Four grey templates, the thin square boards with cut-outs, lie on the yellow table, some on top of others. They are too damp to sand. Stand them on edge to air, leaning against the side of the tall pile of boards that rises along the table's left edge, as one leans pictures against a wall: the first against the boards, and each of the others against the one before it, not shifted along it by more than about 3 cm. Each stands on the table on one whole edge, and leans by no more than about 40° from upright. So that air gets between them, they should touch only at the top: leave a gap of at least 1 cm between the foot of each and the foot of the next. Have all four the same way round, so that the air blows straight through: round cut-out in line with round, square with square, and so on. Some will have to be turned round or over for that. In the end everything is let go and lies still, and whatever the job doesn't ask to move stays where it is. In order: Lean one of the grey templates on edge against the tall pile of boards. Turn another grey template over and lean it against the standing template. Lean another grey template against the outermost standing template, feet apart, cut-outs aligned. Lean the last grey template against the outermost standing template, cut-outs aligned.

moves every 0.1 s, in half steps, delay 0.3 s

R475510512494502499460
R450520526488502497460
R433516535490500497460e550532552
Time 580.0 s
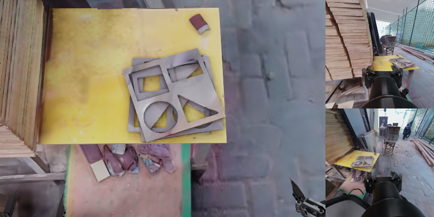C569 R574720301478557579596498529088e584669151 L438724292509528596599502490088e415665139

R433516535490500499477e555532561
R431520528486500499489
R433516533488502497500
R431522528488498497500
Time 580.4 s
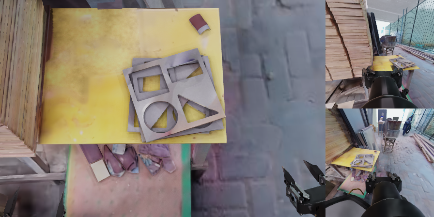C569 R565725305481564574597499526042e592674159 L438724292509528596599502490088e415665139

R432524526486498497500
R439524529486502497500e570500650
R441520531488500497500
R439522533488500497500
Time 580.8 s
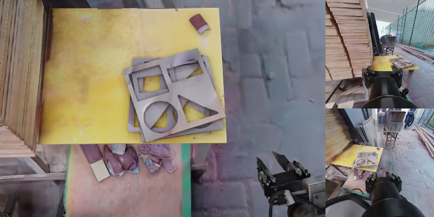C569 R552729312483571568597500524035e611673181 L438724292509528596599502490088e415665139

R441522535488502497500e501532637
R441520535488502497500e489530632
R443520535488502495500
R439522535488502497500
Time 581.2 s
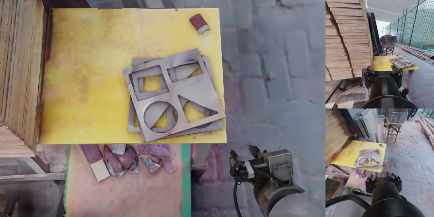C569 R539734317486578561598501522035e618678210 L438724292509528596599502490088e415665139

R437524535488502499500e455534603
R445522534488502497500e454526594
R453518530490502497500
R464514523492502497500
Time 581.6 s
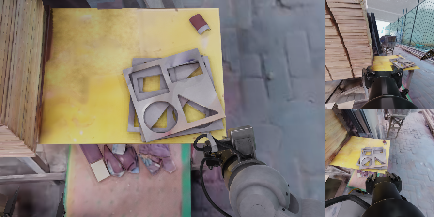C569 R527739323489584553598501520035e612687233 L438724292509528596599502490088e415665139

R473514516490502497500e475498558
R475512514490502499500e485484561
R482508519492502497500
R483508511492502497500
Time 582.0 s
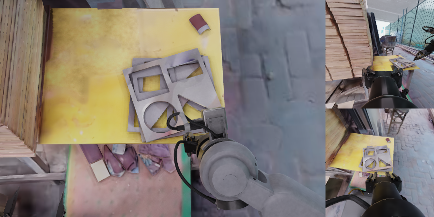C569 R518743328491588547598500519035e603691247 L438724292509528596599502490088e415665139

R485506509e492480542
R487506507e505468541
R495504510
R492506505
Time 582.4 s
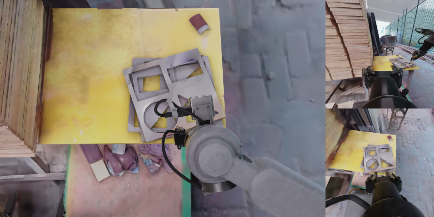C569 R514744330492591542598501517035e599690256 L438724292509528596599502490088e415665139

R488506505e499476530
R490506503e505466535
R501502506
hold
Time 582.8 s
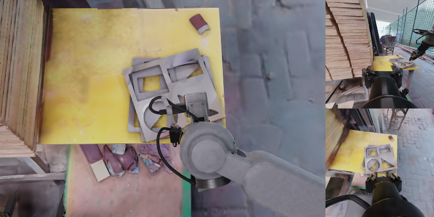C569 R512745332492591541598500517035e599686261 L438724292509528596599502490088e415665139

hold
hold
R494504528500498500500
R487508557502496502500
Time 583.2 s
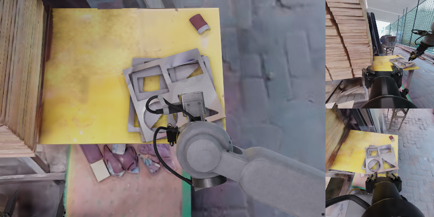C569 R511746332493591542598500517035e600682265 L438724292509528596599502490088e415665139

R489506555504496502500
R491508557506496501500e495468538
R485508565506494501500e490460547
R495504558504496498500
R491508555504496500500
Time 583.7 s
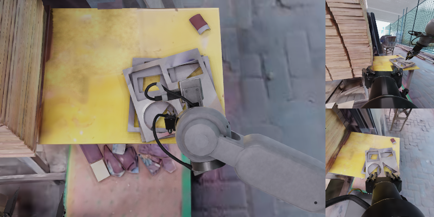C569 R508747341490590543598502520035e598682268 L438724292509528596599502490088e415665139

R485510563506494501500
R490508553e487466537
R490512551504496500500e487460539
R489510559506492501500
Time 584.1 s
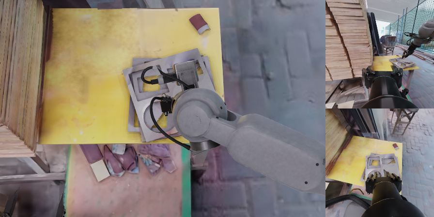C569 R506748353487588545597501525035e595676275 L438724292509528596599502490088e415665139

R494514552
R497508530
R496512520502498500500e494468524
R492518519504494500500e496462526
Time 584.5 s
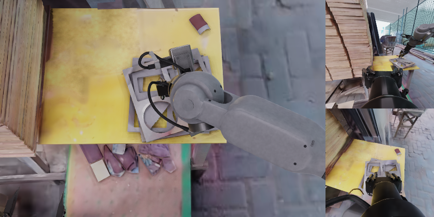C569 R503751364485587547596502528035e592671282 L438724292509528596599502490088e415665139

R498518522504496498500
R497516516502498500500
R495512510502496500500
R497512508e495476516
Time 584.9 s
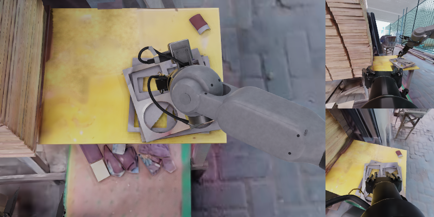C569 R502753369483586549595501530035e590667285 L438724292509528596599502490088e415665139

R496514506e490472519
R497510508
R498512506
R496510504
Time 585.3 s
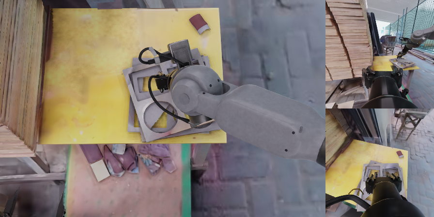C569 R502756371482585549595501532035e589666287 L438724292509528596599502490088e415665139

R496506502e493488509
R496502500e495488508
hold
hold
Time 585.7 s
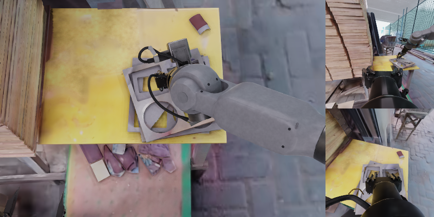C569 R502758372482585549595501532035e588664289 L438724292509528596599502490088e415665139

hold
hold
hold
hold
hold
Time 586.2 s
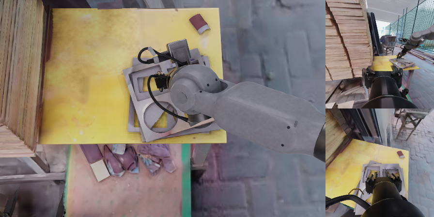C569 R501758372482585549595501532035e587663289 L438724292509528596599502490088e415665139

hold
R500502500
R500504500
R500508500
R500510500
R500510498e497484510
R502510498e495480510
R502506500
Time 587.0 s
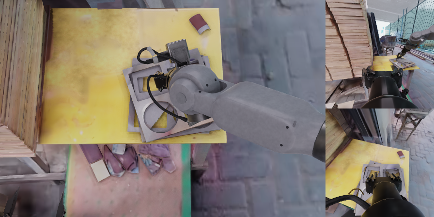C569 R501759373482585549595501532035e587663290 L438724292509528596599502490088e415665139

R500506500
R498508498
R500510498
R500512498
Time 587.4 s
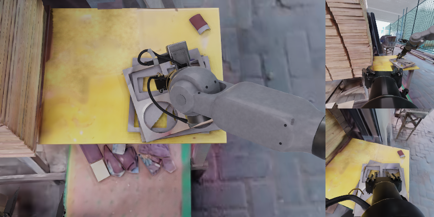C569 R501760372483585550595501532035e586661291 L438724292509528596599502490088e415665139

R500510500e495490508
R500510500e495488508
R502506500
R502506498
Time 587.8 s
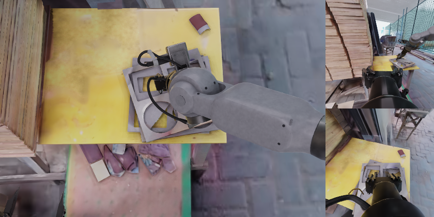C569 R501762372482585549595501532035e586661291 L438724292509528596599502490088e415665139

R500504498
R500504498498500500465
R502504498498500500465
R500500500500500500477
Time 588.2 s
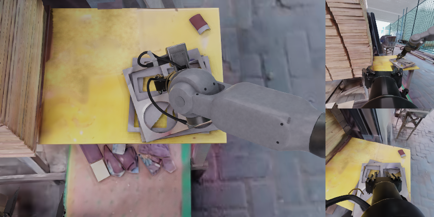C569 R501762373482585550595501532035e585660292 L438724292509528596599502490088e415665139

R500500500500500500487
R500500500500500500487
R500500500500500500487
R496472500500500502490
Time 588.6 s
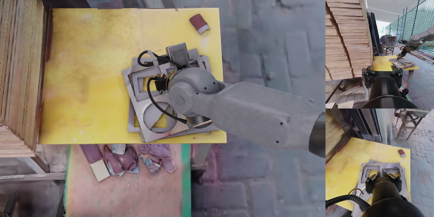C569 R501763373483585549595501532014e585660292 L438724292509528596599502490088e415665139

R492442499500500504490
R474432504499502516490
R460440503496504526490
R450452500493506532490
R442454503495508536490
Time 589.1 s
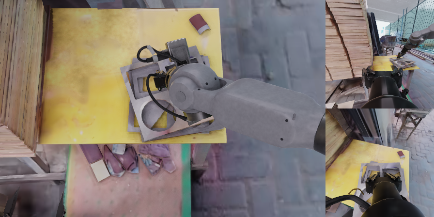C569 R500756373480585549595504531014e587658292 L438724292509528596599502490088e415665139

R440458501495508536490
R442462497493506536490
R442458499493506538490
R444460503493508538490
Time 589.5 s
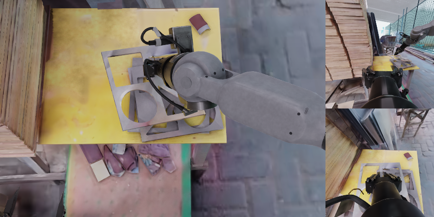C569 R488746373463580547593527526014e589658290 L438724292509528596599502490088e415665139

R446464503493508536490e499538484
R444464503493508536490e495544484
R438472499493508540490
R438482501493508538490
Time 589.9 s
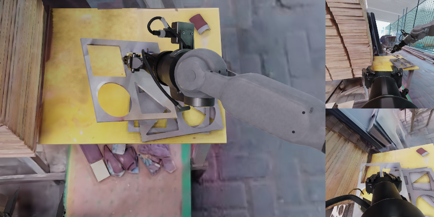C569 R475737373445570545583552520014e589662288 L438724292509528596599502490088e415665139

R442498499491508535490
R440500501493506538490
R444504501493508538490
R446506503491508535490e460564477
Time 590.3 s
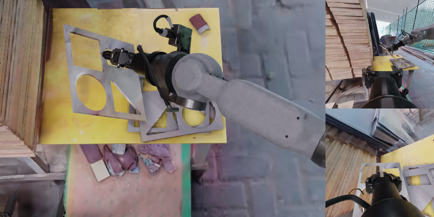C569 R462732373430555545566574513014e587671286 L438724292509528596599502490088e415665139

R442506501493508536490e454566476
R444506503493508538490
R444510501491508535490
R446508503491508535490
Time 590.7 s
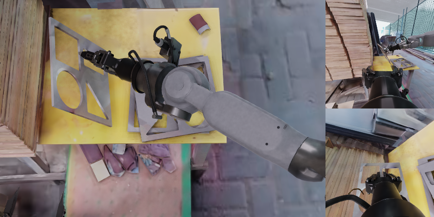C569 R449731373419537546544590506014e579682283 L438724292509528596599502490088e415665139

R448512502494506528490
R458522502497504516490
R465516505499504510490
R474514504499504506490
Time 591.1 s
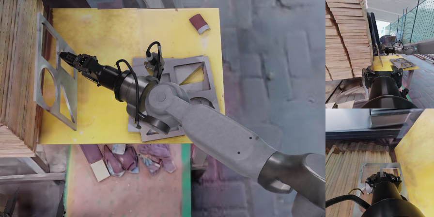C569 R436732373414517549520598500014e568692279 L438724292509528596599502490088e415665139

R480512502
R484510501
R486508501
R488506499
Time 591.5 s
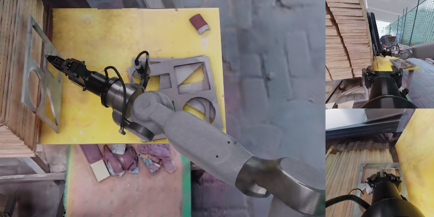C569 R429735373415512550513599498014e559695279 L438724292509528596599502490088e415665139

R488506499
R488506501
R488506499
R492504499
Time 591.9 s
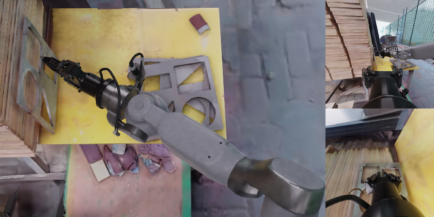C569 R426737373415512551513599498014e555696279 L438724292509528596599502490088e415665139

R496500500
hold
hold
hold
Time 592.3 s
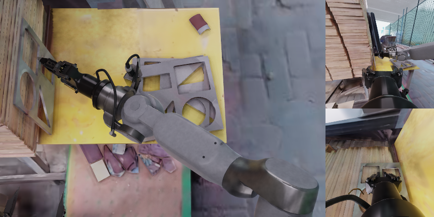C569 R424738373415512551513599498014e553696279 L438724292509528596599502490088e415665139

R498502500
R498506500
R500508500
R502510498
R500510498
R498510498
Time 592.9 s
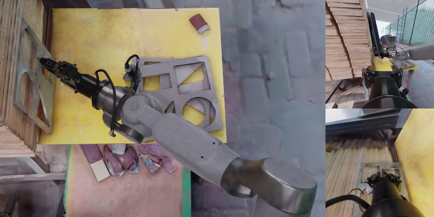C569 R424738373415512551513599498014e552696279 L438724292509528596599502490088e415665139

R498510498
R500510498
R500512498e499492508
R500514498e497492508
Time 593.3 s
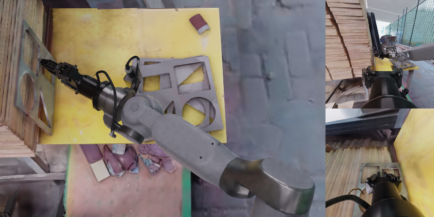C569 R424740373415512551513599498014e552696279 L438724292509528596599502490088e415665139

R500500500500500500490
R500500500
hold
hold
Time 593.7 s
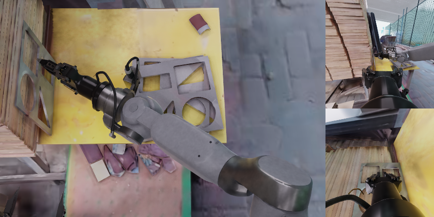C569 R424740373415511551511599499014e551695280 L438724292509528596599502490088e415665139

hold
R502502500500500500522
R502502500500500500522
R502502500500500500518
R502502500500500500505
R514500497
R527500494
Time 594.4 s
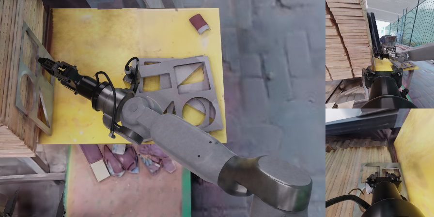C569 R424740373415510551511599499032e551695280 L438724292509528596599502490088e415665139

R547498490
R555496487
R564496483499498486500
R564496479500494472500
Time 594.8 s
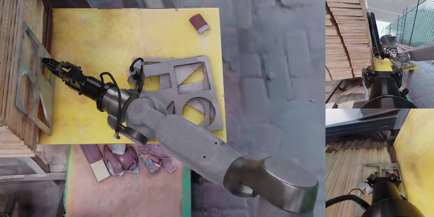C569 R428740372415510551511599499034e556695279 L438724292509528596599502490088e415665139

R537482485503494482500
R534484481504494480500
R551500470501494470500
R543490488502496480500
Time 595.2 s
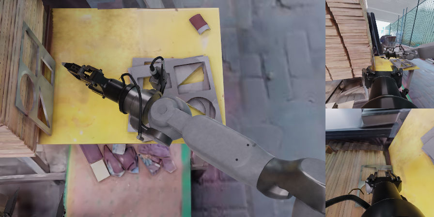C569 R441741370416521550523597498034e570692278 L438724292509528596599502490088e415665139

R536488483502494480500e539482493
R553500472501492470500e549478490
R545492488503496482500
R537490485503496482500
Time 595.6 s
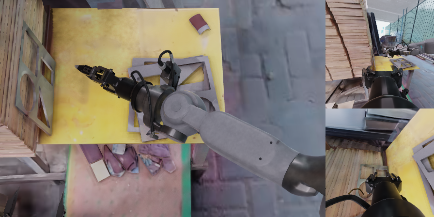C569 R450741366419535547539592500034e580686279 L438724292509528596599502490088e415665139

R552500474500494472500
R543492486502496480500
R539492485504496480500
R554504474501494470500
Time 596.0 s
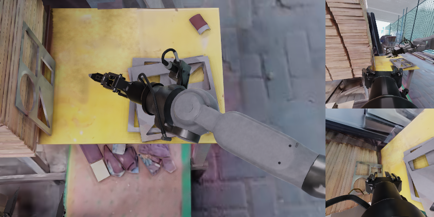C569 R460742362425549545555583501034e588682277 L438724292509528596599502490088e415665139

R541496485502496480500
R537494485504494480500e519488492
R558510475501494470500e523486490
R543502488502496480500
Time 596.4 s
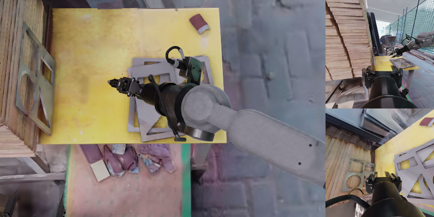C569 R470742359433561543569573504034e594676277 L438724292509528596599502490088e415665139

R537500487502496480500
R558512479501494470500
R541504485502496480500
R541504485502496480500
